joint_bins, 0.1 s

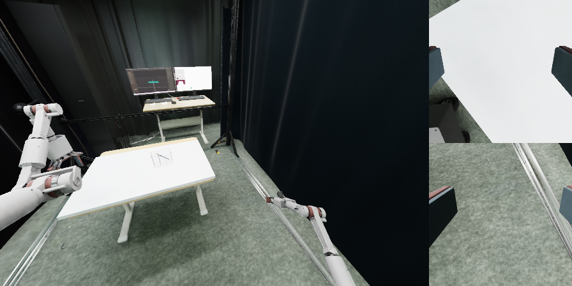R joints 110 -78 -87 -78 16 51 -7, 701 -397 -161, 74 1 -67, 0 -100 -2, 78. L joints -154 -68 79 -54 1 120 -58, 647 717 144, 0 0 -100, 99 -13 0, 78. Torso joints 301. Base. Camera 104 -3 627, 86 -1 -51, -1 -100 -1

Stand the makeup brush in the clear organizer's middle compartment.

128 128 128 128 128 128 128 255 128 128 128 128 128 128 128 255 128 131 130 126
